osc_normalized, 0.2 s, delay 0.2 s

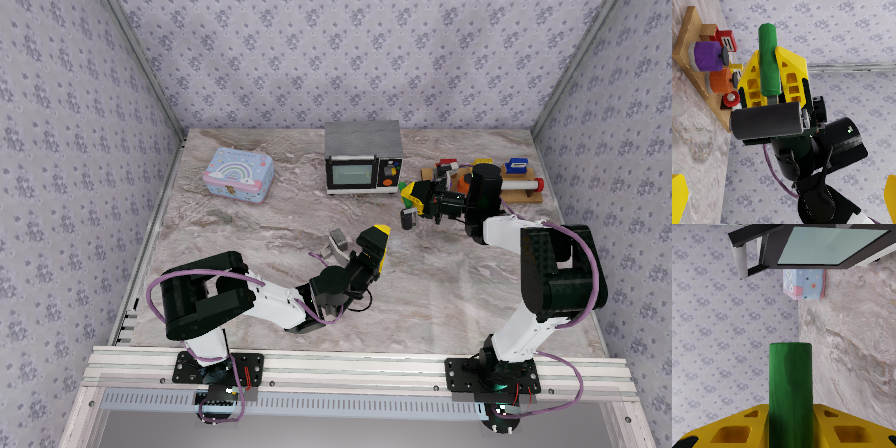R 373 -122 166, 32 93 -17, -3 -17 -99, 18. L 239 -60 181, 81 -59 1, -1 0 100, 91. Camera -167 13 906, 53 4 -85, 3 -100 -2

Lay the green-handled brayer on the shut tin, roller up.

[-0.004, 0.038, 0.012, 0.035, 0.004, 0.008, 0.91, 0.000, 0.000, 0.000, 0.000, 0.000, 0.000, -0.98]
